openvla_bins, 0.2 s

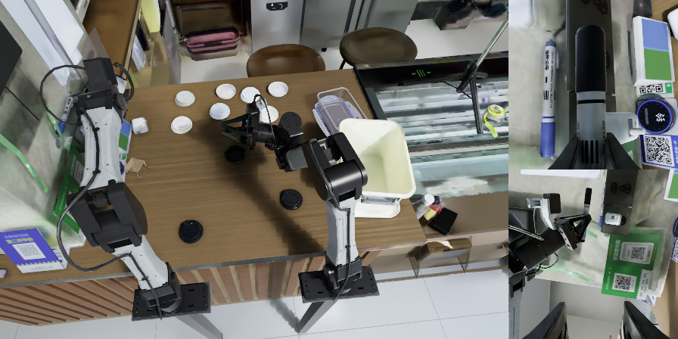R -80 -118 886, -99 -13 -5, -10 45 89, 37. L -431 -158 844, -61 -6 79, 74 31 59, 16. Camera 902, -3 -55 -83

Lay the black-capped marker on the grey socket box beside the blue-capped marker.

128 128 128 128 128 128 99 108 122 133 131 135 125 0
